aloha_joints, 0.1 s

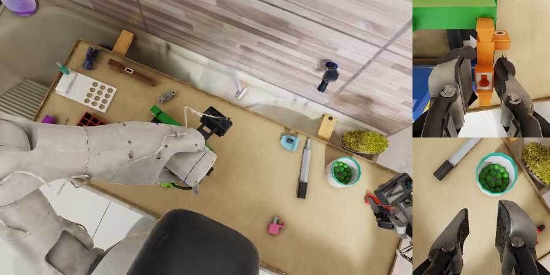R joints -97 1 129 -106 23 -36 78, 386 -329 208, 36 55 -75, 84 -54 2, 26. L joints 109 71 -136 -121 -83 36 -37, 309 75 121, 14 -4 -99, -25 -97 0, 17. Camera 189 1 1060, 19 8 -98, 40 -91 0
[1.897, 1.246, -2.370, -2.113, -1.450, 0.636, -0.649, 0.14, -1.686, 0.022, 2.253, -1.855, 0.405, -0.621, 1.359, 0.22]

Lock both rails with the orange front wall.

[1.923, 1.254, -2.364, -2.125, -1.452, 0.632, -0.612, 0.00, -1.686, 0.022, 2.253, -1.855, 0.405, -0.621, 1.359, 0.23]
